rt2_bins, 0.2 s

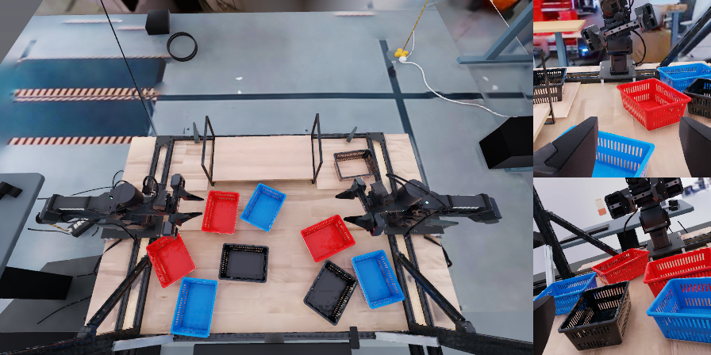R -12 -215 198, -9 100 2, 95 9 -31, 80. L -8 217 216, -2 -100 -4, -100 2 -4, 39. Camera -258 14 916, 44 0 -90, -1 -100 -1

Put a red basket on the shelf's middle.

0 128 128 128 128 128 128 0 124 126 122 154 124 127 146
